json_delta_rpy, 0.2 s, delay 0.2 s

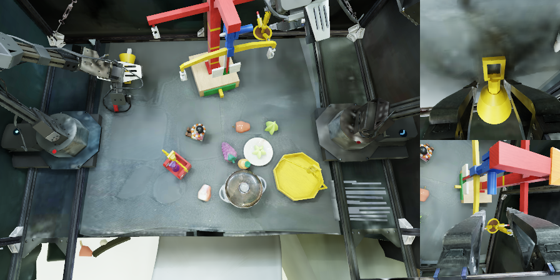R 136 -140 412, 29 56 -78, 83 26 50, 27. L 273 298 16, 49 1 -87, 0 100 2, 33. Camera -257 -3 828, 29 0 -96, -2 -100 0

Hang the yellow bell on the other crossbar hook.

{"right": {"grip": 0.44}, "left": {"position": {"x": -0.2, "y": 0.5, "z": -0.6}, "rotation": {"roll": -0.2, "pitch": -0.2, "yaw": -0.2}, "grip": 0.00}}
